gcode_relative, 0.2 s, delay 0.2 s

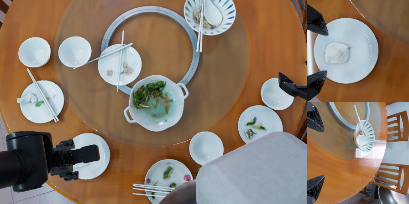R 377 -343 215, 79 21 -58, 26 -97 0, 92. L 189 399 47, -1 -3 -100, -100 -5 1, 77. Camera 169 123 1002, 19 -3 -98, -14 -99 0

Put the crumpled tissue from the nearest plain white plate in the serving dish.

T2 G91 G1 X0.1 Y0.2 Z-7.4 A0.0 B0.4 C-0.5 S77.0
